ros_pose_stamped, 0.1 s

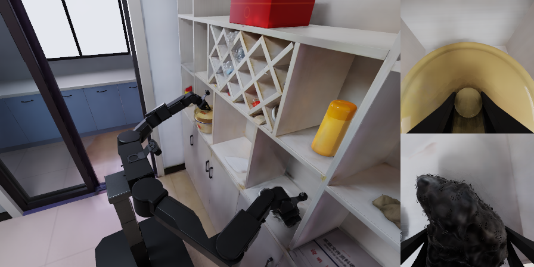R 660 -473 -372, 43 -12 -90, -25 -97 0, 85. L 736 397 -237, 75 -13 -65, -17 -99 1, 32. Base. Camera 62 -751 440, 38 73 -56, 89 -47 0
right_pose: {position: {x: 0.6603, y: -0.4730, z: -0.3724}, orientation: {x: 0.966, y: -0.124, z: 0.226, w: 0.031}}
right_gripper: {position: 0.0855}
left_pose: {position: {x: 0.7362, y: 0.3967, z: -0.2365}, orientation: {x: 0.905, y: -0.076, z: 0.417, w: 0.040}}
left_gripper: {position: 0.0316}
base: {forward: 0.0000, left: 0.0000, turn_left: 0.000}

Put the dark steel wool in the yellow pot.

right_pose: {position: {x: 0.6614, y: -0.4734, z: -0.3672}, orientation: {x: 0.965, y: -0.125, z: 0.231, w: 0.030}}
right_gripper: {position: 0.0449}
left_pose: {position: {x: 0.7362, y: 0.3968, z: -0.2366}, orientation: {x: 0.905, y: -0.075, z: 0.417, w: 0.039}}
left_gripper: {position: 0.0118}
